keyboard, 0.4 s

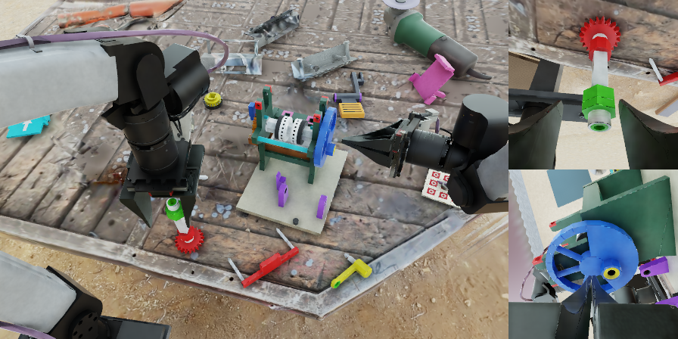R 130 455 417, -85 11 51, -9 93 -36, 0. L -165 456 282, -3 100 -3, 100 3 -3, 56. Camera 558, -6 78 62, 100 8 0

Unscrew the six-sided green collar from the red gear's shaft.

L> d2 f1 s1 e24
